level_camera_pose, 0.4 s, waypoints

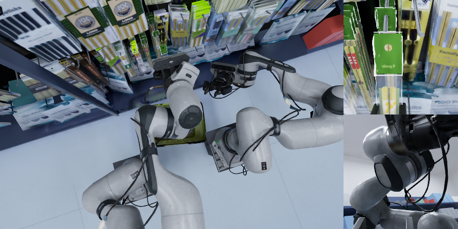R 177 796 207, -53 -64 -55, -84 42 33, 43. L -17 722 313, -20 65 73, 96 -1 28, 22. Camera 1514, 1 99 14, 100 -1 0
R544699302447436445416542533043 L496680328480565573596499528022

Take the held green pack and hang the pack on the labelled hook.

R544699302447436445416542533042 L494682331477564573595500530000
